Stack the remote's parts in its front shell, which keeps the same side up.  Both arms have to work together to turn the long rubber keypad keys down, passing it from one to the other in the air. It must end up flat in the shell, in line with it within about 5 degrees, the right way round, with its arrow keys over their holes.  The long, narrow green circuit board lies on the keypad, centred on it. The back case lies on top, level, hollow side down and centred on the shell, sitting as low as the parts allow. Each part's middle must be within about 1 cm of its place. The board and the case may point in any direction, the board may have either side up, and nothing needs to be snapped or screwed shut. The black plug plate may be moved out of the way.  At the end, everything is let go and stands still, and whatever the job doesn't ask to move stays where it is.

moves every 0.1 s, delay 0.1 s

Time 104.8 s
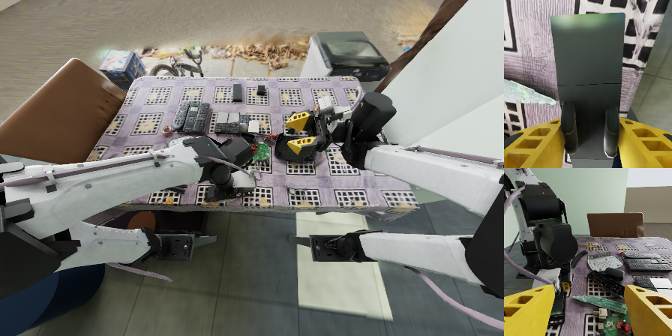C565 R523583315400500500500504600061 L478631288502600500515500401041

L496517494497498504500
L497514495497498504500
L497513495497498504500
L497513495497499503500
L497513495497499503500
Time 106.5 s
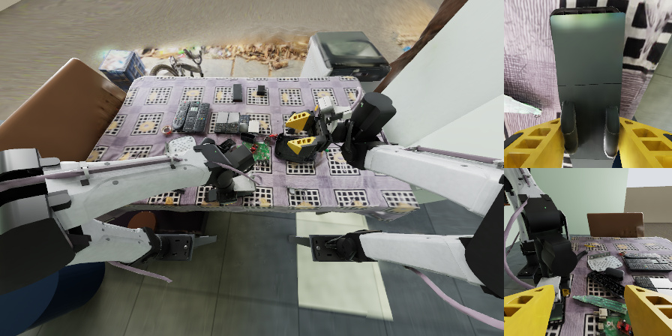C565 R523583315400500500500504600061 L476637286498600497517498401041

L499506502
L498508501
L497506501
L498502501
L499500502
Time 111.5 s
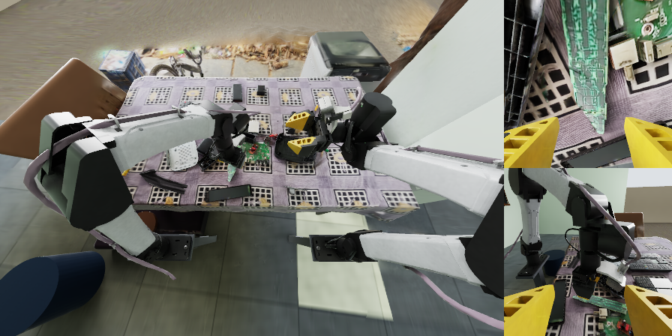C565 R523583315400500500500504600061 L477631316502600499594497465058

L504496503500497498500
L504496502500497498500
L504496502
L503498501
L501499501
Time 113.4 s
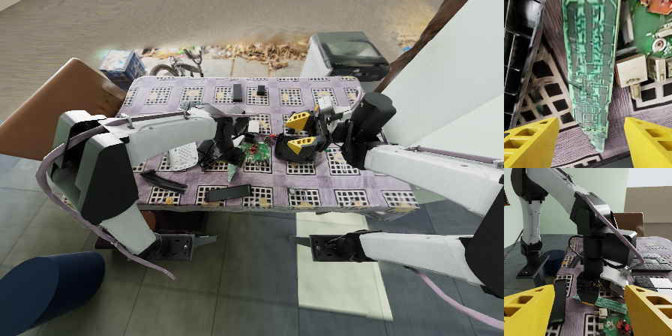C565 R523583315400500500500504600061 L477636318505600499595495469058

L496516493
L497516493
L497516493
L496516492
L496512492
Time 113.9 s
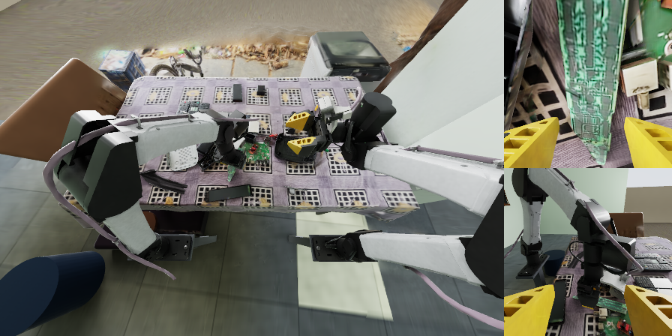C565 R523583315400500500500504600061 L477640318505600499595495469058

L496510492
L497508493
L497508493
L497508493
L497508493
L498506495
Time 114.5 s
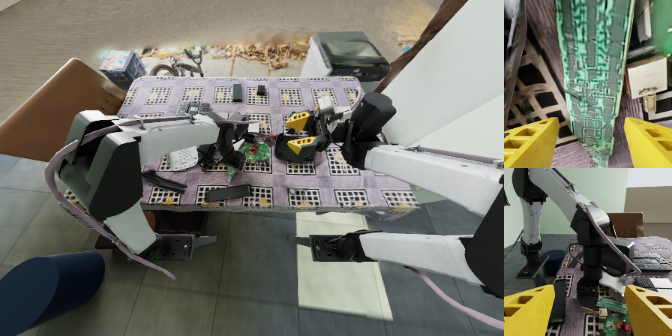C565 R523583315400500500500504600061 L477642317504600498595496469058

L498504497
L498504497
L498504497499500501494
L498504497499500501494
L498504497499500500489
L499503497499500500489
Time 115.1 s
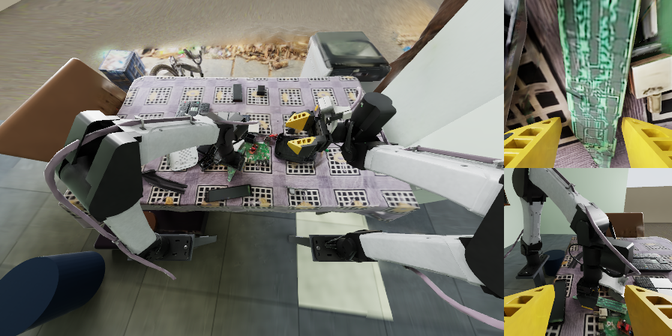C565 R523583315400500500500504600061 L476642317503600499595497469049

L500503496498500500489
L500503495498501499489
L501503495498500499489
L501503495498500499489
L501503495498500499494
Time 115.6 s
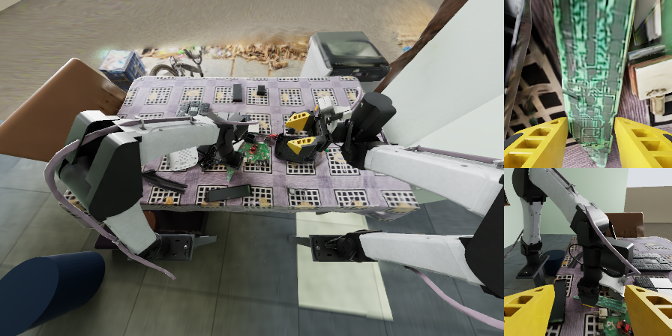C565 R523583315400500500500504600061 L476642318503600500595497469040

L500503495498500499494
L500501495498500499494
L500499495498500499504
L501494495
L501489495
L501478496498504499500
L502468497499507499500
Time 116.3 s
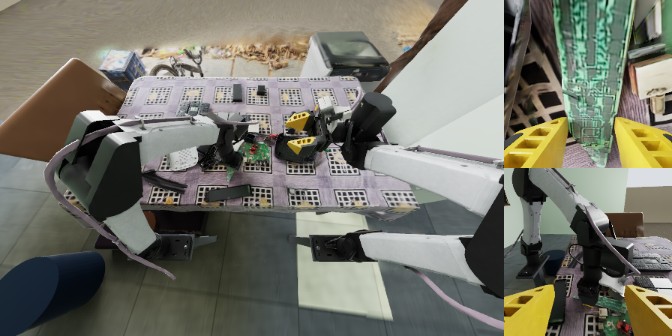C565 R523583315400500500500504600061 L475642315501600496595497469041

L505457503502512497500
L508449508506517495500
L508450503507522494500
L506454498508525494500
L504463491507527495500
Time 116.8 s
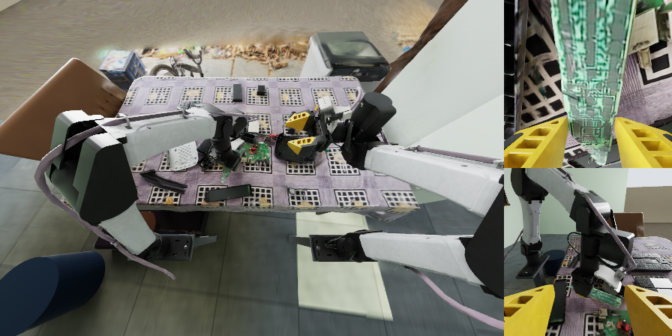C565 R523583315400500500500504600061 L474632312500600492589497454041

L502471484506529496500
L498479477505530498500
L496484475504530499500
L495485475504530499500
L496485477505530498500
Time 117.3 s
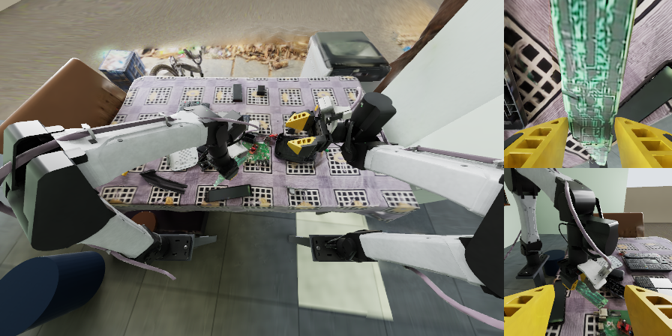C565 R523583315400500500500504600061 L473628302499600492568495427041

L496486478505530498500
L497486480505531498500
L497489480505530498500
L497491480505530498500
L497495482506527498500
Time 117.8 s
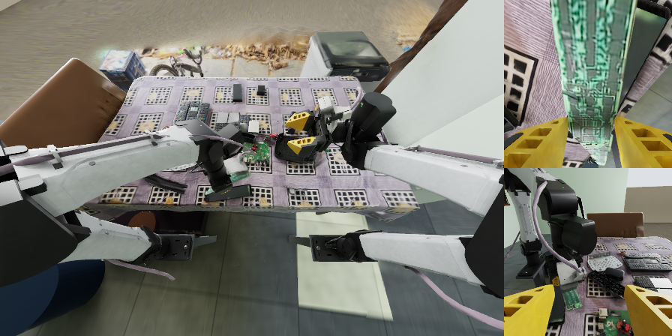C565 R523583315400500500500504600061 L470628291498600492539493408041

L498498486506524498500
L498496493505517498500
L499498499505511499500
L501500503505507498500
L502501503505506498500
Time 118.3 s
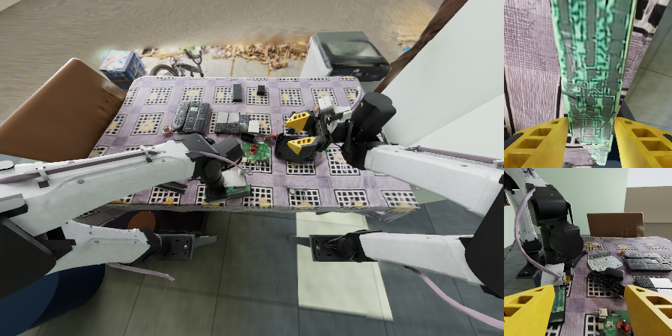C565 R523583315400500500500504600061 L469632286498600493522494403041

L501500502504505499500
L501500503504504499500
L502501503504504499500
L501502502504504499500
L501501502503503500500
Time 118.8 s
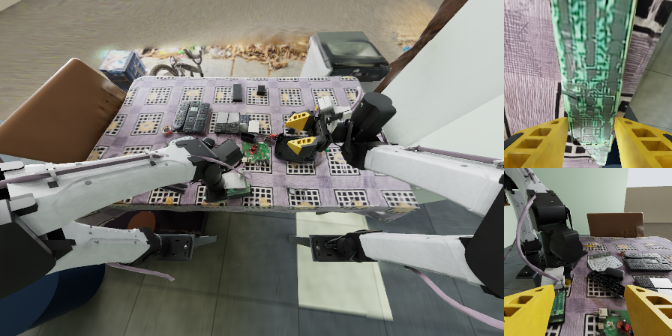C565 R523583315400500500500504600061 L469635286499600495520495402041

L501499502503503500500
L502497503503503500500
L501496503503503500500
L501496503503503500500
L501496503503503500500
L501496503503503500500
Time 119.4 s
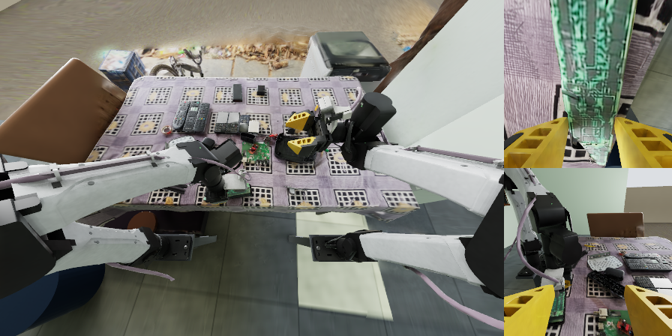C565 R523583315400500500500504600061 L469635286499600495520495402041

L502496503503502500500
L502496503
L502496502
L502496502
L502496502
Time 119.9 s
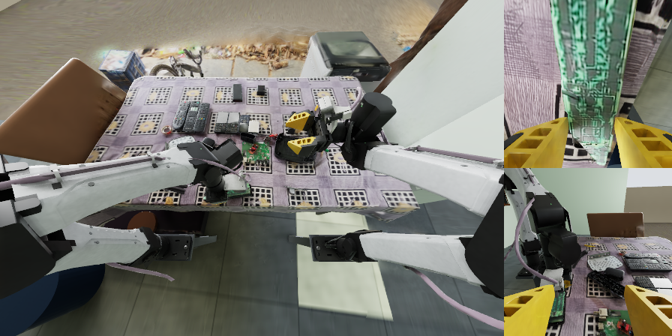C565 R523583315400500500500504600061 L469635286497600496518497402041

L502496502
L502497502
L502497501
L501498501
L501499501
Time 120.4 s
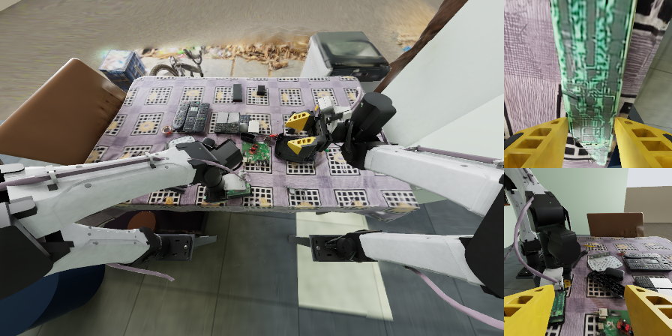C565 R523583315400500500500504600061 L469635286498600497518498402041

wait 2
L503502500
L504504499
L504505498
L502508498
L500511497
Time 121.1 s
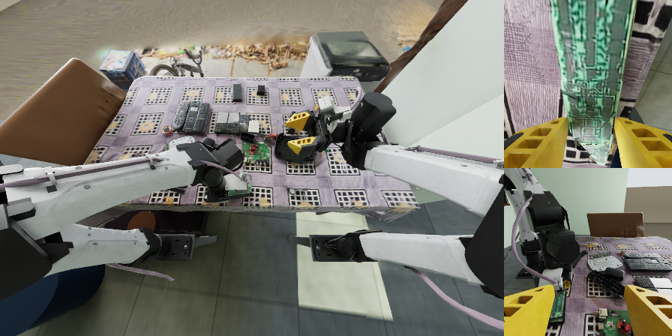C565 R523583315400500500500504600061 L471635287500600499516499401041

L498514497498498502500
L495514495497498503500
L493514493496498504500
L492514492496498504500
L492514492496498504500
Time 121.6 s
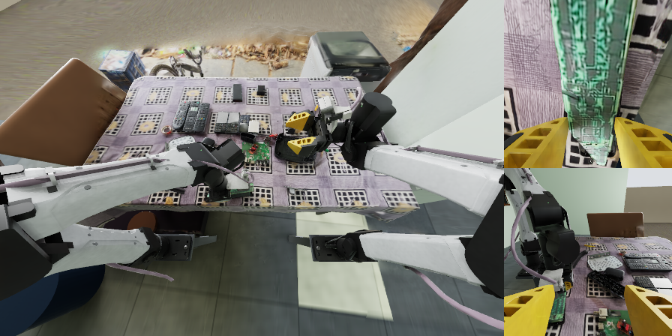C565 R523583315400500500500504600061 L472635288502600501516501401041

L492514492496498504500
L493513493496498504500
L494510494496498504500
L497505497498499502500
L498502498
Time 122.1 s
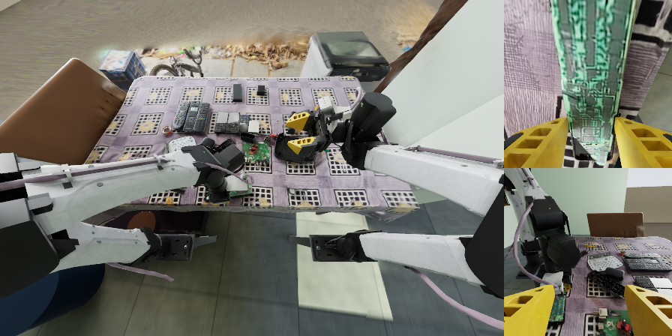C565 R523583315400500500500504600061 L471638287499600498518498402041

L498501498
hold
hold
hold
L500500500500500500514
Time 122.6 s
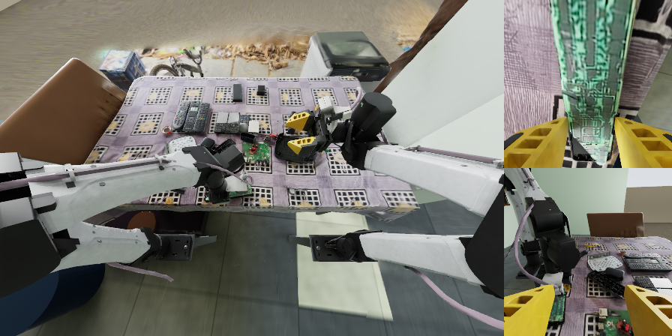C565 R523583315400500500500504600061 L470638286499600498518498402041

L500500500500500500513
L500500500500500500508
hold
hold
hold
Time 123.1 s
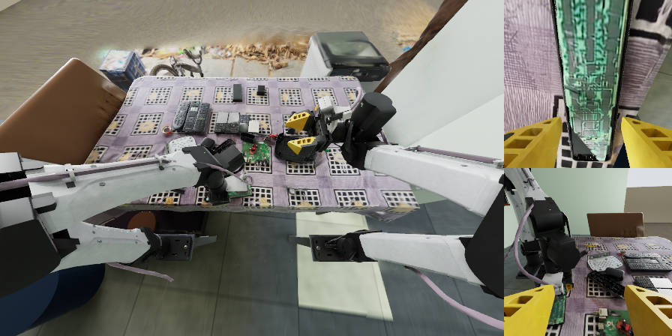C565 R523583315400500500500504600061 L470638286499600498518498402052

L500498500
L500496500
L500491500
L502486501
L504475503501498499500
L507464507503496497500
L510459520505493495500
L510460529506490494500
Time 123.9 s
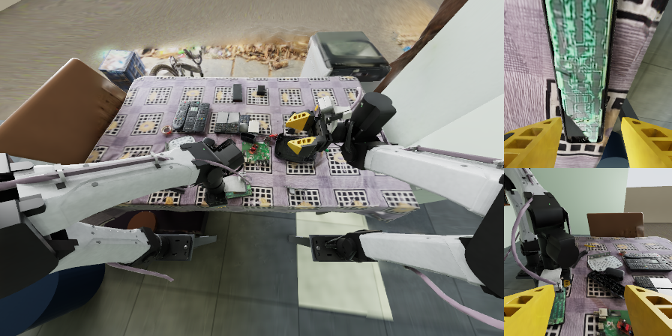C565 R523583315400500500500504600062 L468632284494600494520495402052

L508471540505487495517
L504481548504485496517
L502490550502485498509
L500495549501486499500
L500495550501486499500
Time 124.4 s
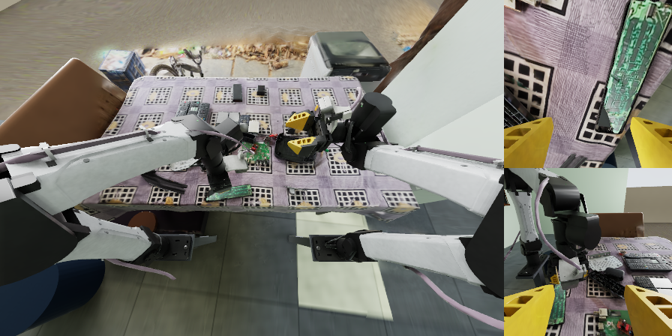C565 R523583315400500500500504600062 L470626301498600496537497407069

L500495551502486499500
L500495539502489498500
L499495539502489498500
L499494542502488499500
L499495549502487499500
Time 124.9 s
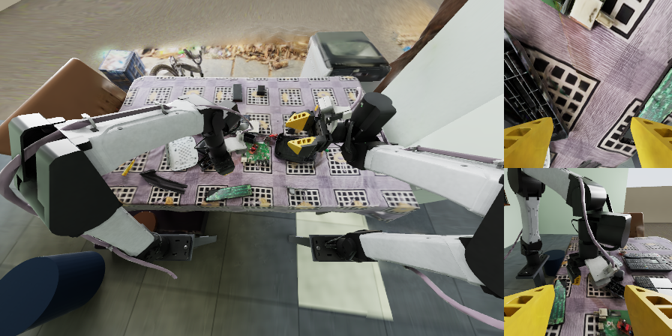C565 R523583315400500500500504600062 L470626317499600496550497414069

L498496540502489499500
L498496535502490499500
L498495531502491499500
L499496531502491499500
L497497527501492499500
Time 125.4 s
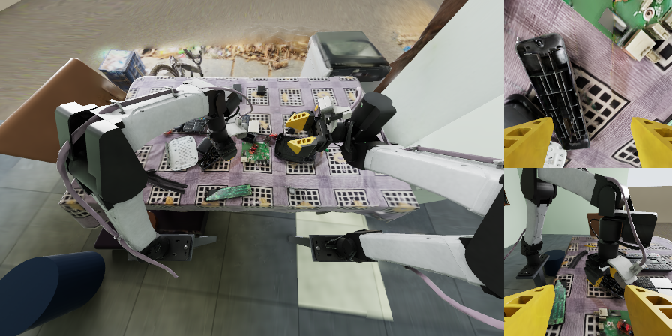C565 R523583315400500500500504600062 L470626329499600496560498420069

L497497523501493499500
L497496520502494499500
L498496518502495499500
L498496517502495499500
L497497517501495499500
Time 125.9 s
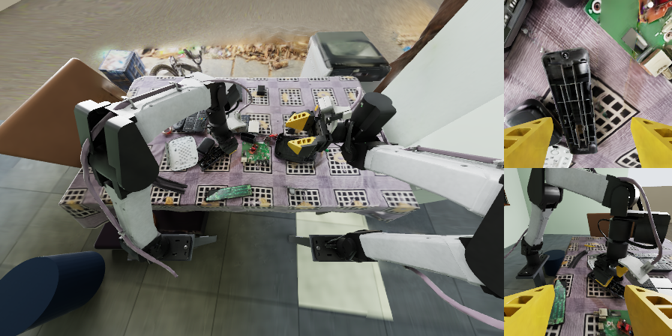C565 R523583315400500500500504600062 L470626334499600496565498424069

L496497517501495499500
L497497515502496499500
L497497512502497499500
L497496509
L498497509
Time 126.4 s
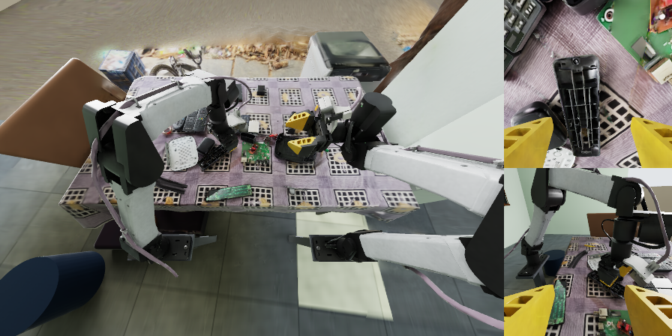C565 R523583315400500500500504600062 L470626337499600496567498425069

L497497509
L497497509
L497497507
L498499504
L500500501
hold
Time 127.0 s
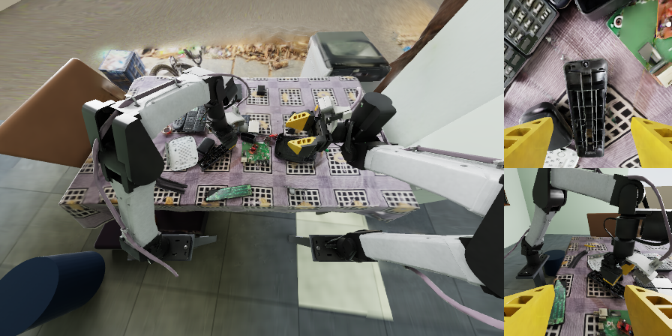C565 R523583315400500500500504600062 L469626339500600498568498427069

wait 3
L500502500
L499505500
L496513501500499500500
L494522501499498501500
L493527499498498501500
L494528496497499501500
L496521494497499501500
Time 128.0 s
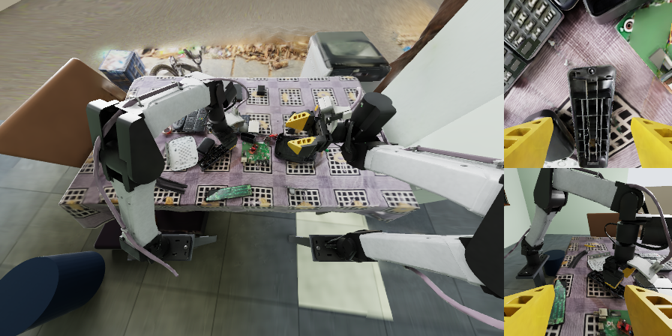C565 R523583315400500500500504600062 L468631341501600499569499428069

L497519494
L497518495
L497519495
L496518494
L497517494
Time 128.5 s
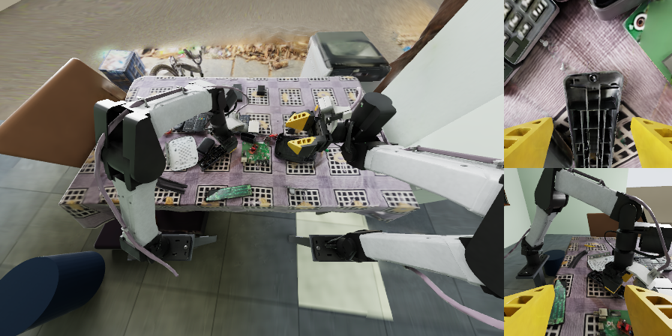C565 R523583315400500500500504600062 L468635341500600498569499428069

L497516494
L497517494
L497516494
L496514494
L497511494
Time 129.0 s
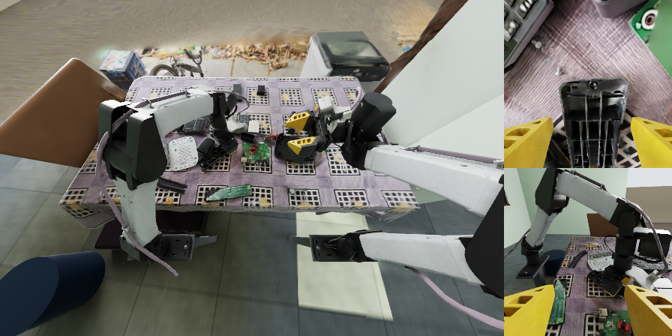C565 R523583315400500500500504600062 L468638340500600498570499428069

L497509495
L497508495
L497508495
L497508495
L498507496
L498504498
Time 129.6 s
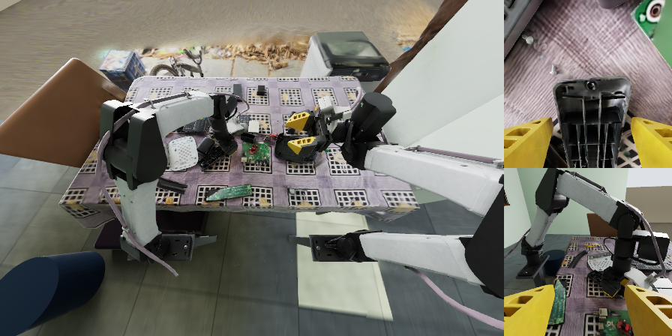C565 R523583315400500500500504600062 L468640339500600497570498428069

L499502499
hold
hold
hold
L500500500500500500494
L500500500500500500494
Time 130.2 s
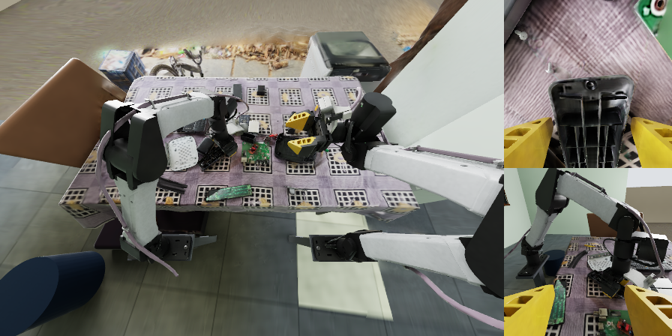C565 R523583315400500500500504600062 L467641339500600497570498428067

L500500500500501500489
L500500500500501500489
L500499500500500500489
L500500500500500500489
L500500500500500500489
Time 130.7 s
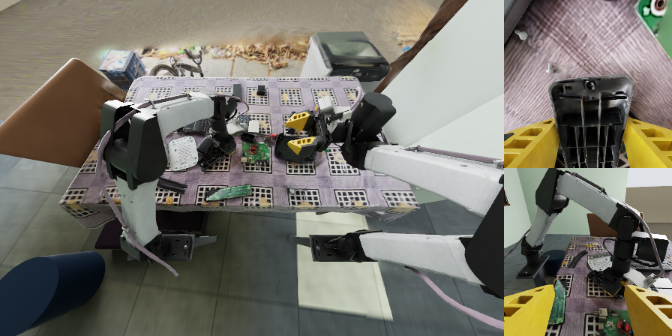C565 R523583315400500500500504600062 L467641339500600497570498428050

L500500500500500500489
L500499500500500500494
L500500500500500500494
R500500500500500500515 L500498500500500500494
R500501500499500500515 L500496500500500500504
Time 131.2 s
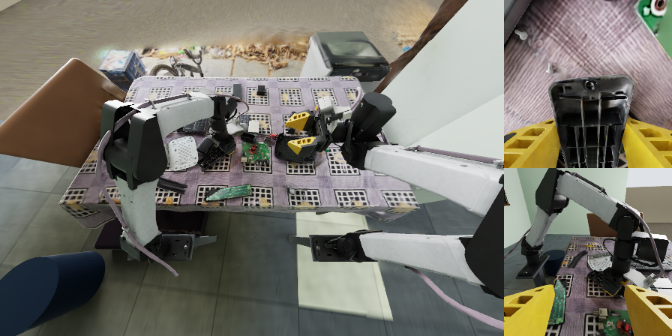C565 R523583315400500500500504600069 L467641339500600497570498428050

R499502500499500500507 L500491500
R499503499 L500486500
R499504499498500500500 L501475502
R498505499 L502464505
R498506499497500500500 L505452508505501496500
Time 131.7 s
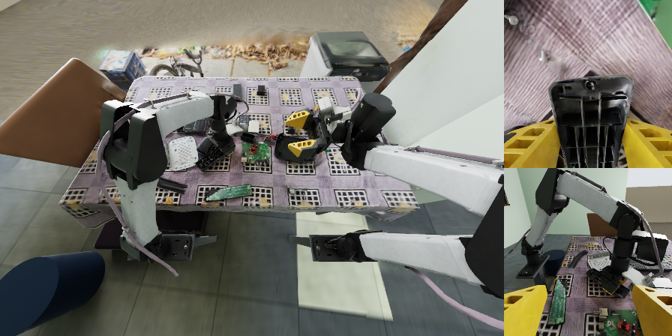C565 R523583315400500500500504600075 L466638337498600493570496428050

R497507499496500500500 L506445508506501493500
R497507499496500500500 L507441506507501492500
R497508499495500500500 L511434505509503485500
R497509499495500500500 L515430502511505479500
R497508499495500499500 L514438500509505480500
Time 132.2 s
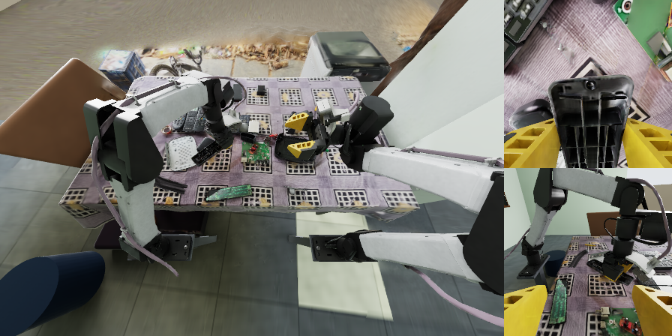C565 R523585315400500500500507600075 L467624338505600495569493428050

R496509499494500499500 L516444494508506477500
R495508498496500500500 L519451489507507475500
R494509498497499500500 L521455484507508472500
R493514497493499499500 L523457482508508471500
R492515496492499499500 L525461479507508470500
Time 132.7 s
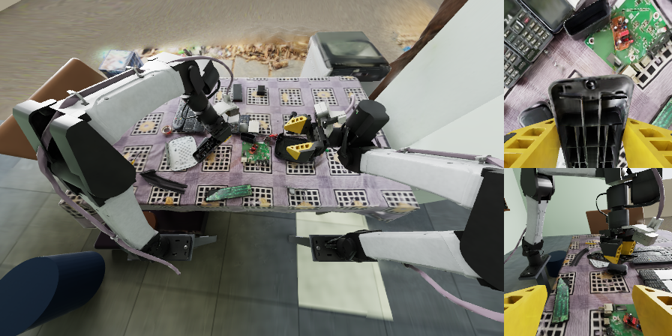C565 R523588315400501501501513599075 L472611336532595503563481424050

R492516495492499499500 L525465476506509470500
R491516495492499499500 L525467475506509470500
R490516495492499499500 L525468475506509470500
R489515495492499500500 L526468474506509470500
R489515495492499500500 L525468473506509470500
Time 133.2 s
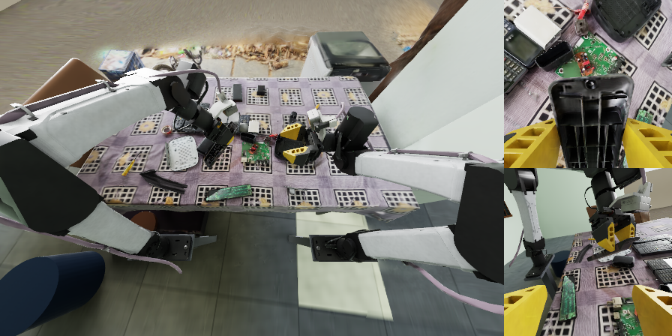C565 R521593314400502500501520598075 L479606330562578508549470418050

R488516494490499499500 L524467472505509470500
R487515493490499499500 L523467471504508470500
R486512492492499499500 L522467471503508470500
R485512492492499499500 L521468470501509470500
R484510492493500499500 L521469468500509471500
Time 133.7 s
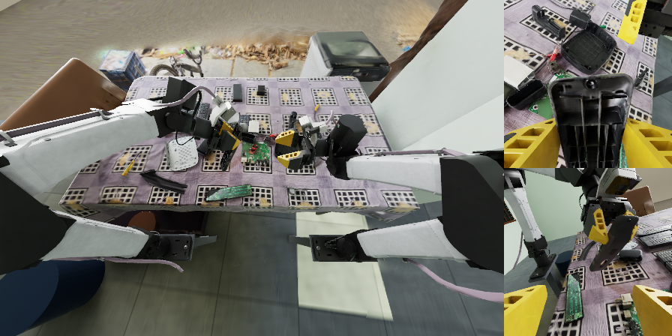C565 R517598311400503499500530595075 L487601324585551510531466411050

R483509492494500499500 L521470466500510471500
R487507494495500500500 L514475471497508480500
R488507495496500500500 L514478470494509483500
R488507494495500499500 L514478473498509483500
R487506493495500499500 L514478473498509483500
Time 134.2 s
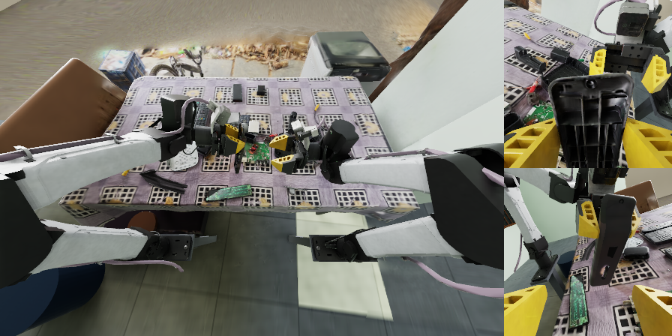C565 R512601309400503499500534594075 L492595320597524509517466407050

R490504495 L510484476495507489500
R491504495 L509488479494507492500
R491504495 L509489482496506492500
R490504494 L509489483498506491500
R490505494497499500500 L509494483496506492500
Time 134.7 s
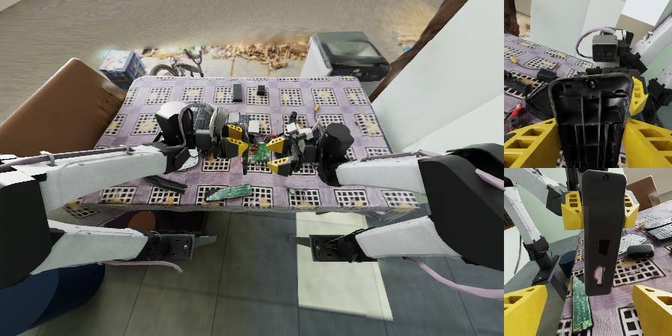C565 R510602308400503499501535593075 L494590315599509505508468406050

R490504494 L509498484495506493500
R491505495497499500500 L509499486495506494500
R493503496 L507499488494505497500
R495503497 L505500491494504499500
R496502497 L504498492497504500500
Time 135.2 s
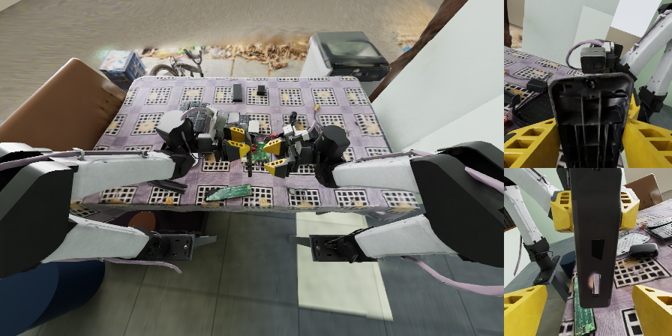C565 R508602307400503499500537593075 L496590313600501502503464407050

R496502497 L504497492499504500500
R496502497 L504497492500504500500
R497502497 L504497494
R498501498 L502497496
L501497498
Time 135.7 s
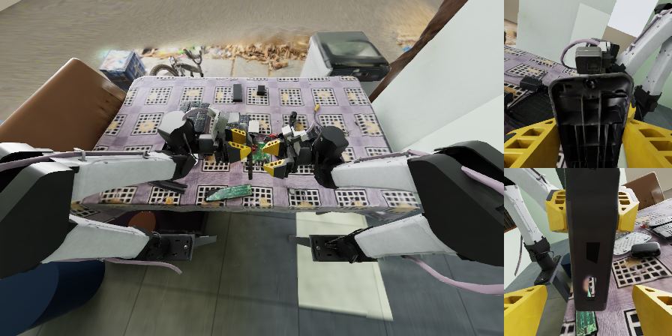C565 R507603306400503498500538593075 L497590311600502499500463407050

L500497499
L500496500
L500496500
L500496500
L500496500
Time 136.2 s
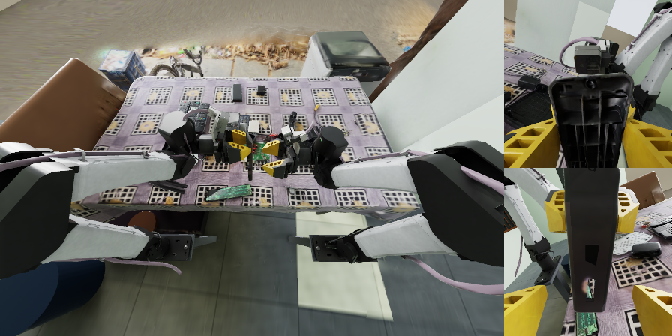C565 R507603306400503498500538593075 L497590311600502499500462407050

L500496500
L500496500
L500496500
L500497500
L500498501
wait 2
R495500500
R489501500
R483501500499501500500
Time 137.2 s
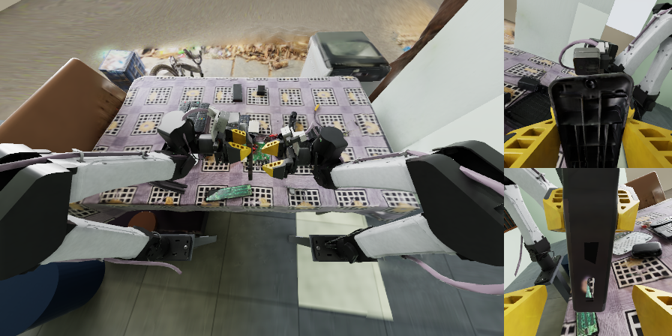C565 R505603306400503498499538593075 L497589311600502499499463407050

R481500503
R482498505
R485496508
R489493509
R490491509502502501500
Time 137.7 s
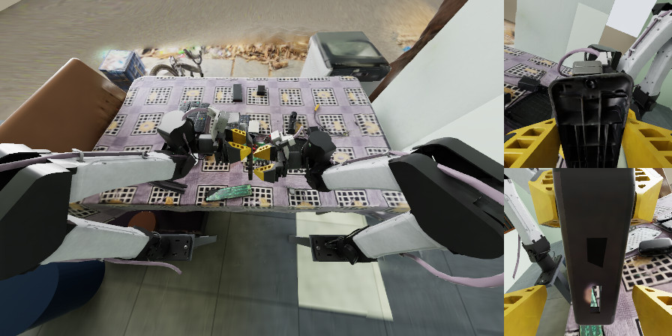C565 R499606304400504498500541591075 L497589311600501499499463407050

R490492508
R489492507
R489494507
R489493507
R492493508
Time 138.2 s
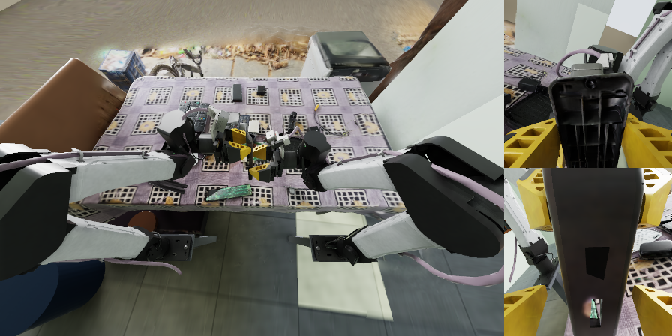C565 R496606304400505498500541591075 L497589311600501499499463407050

R494492508
R496492507
R497492506
R497492506
R497492506
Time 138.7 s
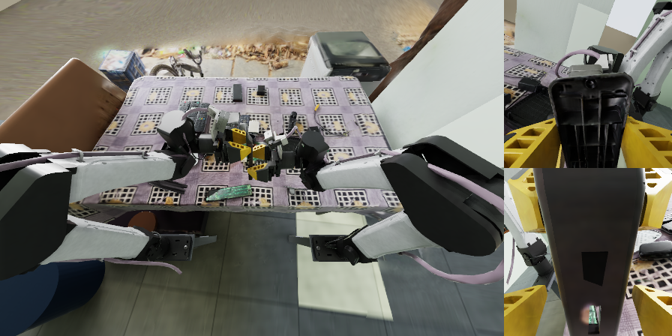C565 R495605305400504499501540592075 L497589311600501499499463407050

R498494505
R499497502
hold
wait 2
R500500501500500500494
R500500500500500500494
